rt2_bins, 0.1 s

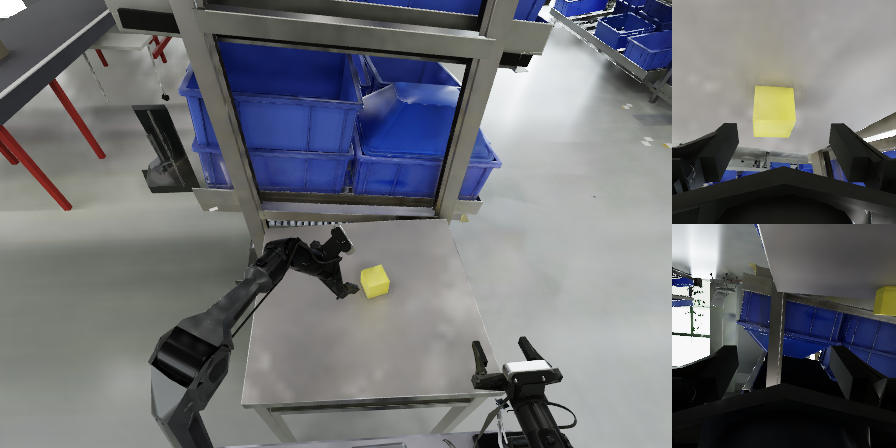R 187 -300 109, 98 0 -20, -1 100 -8, 84. L 387 21 106, 27 -55 -79, 91 41 3, 84. Camera -83 36 814, 67 0 -74, -3 -100 -3

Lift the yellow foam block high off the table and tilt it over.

0 128 128 128 128 128 128 0 128 124 125 128 129 125 0
